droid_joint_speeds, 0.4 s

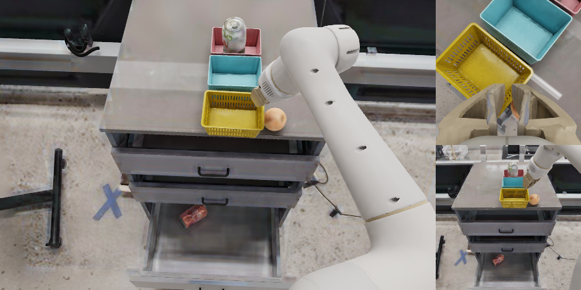R joints 7 24 15 55 2 78 -18, 667 -112 967, 34 27 -90, 61 -80 -1, 8. Camera 144 -20 1627, 51 1 -86, 2 -100 0

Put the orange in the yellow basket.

[-0.44, 0.40, 0.14, -0.49, 0.56, 0.31, -1.65, 0.55]
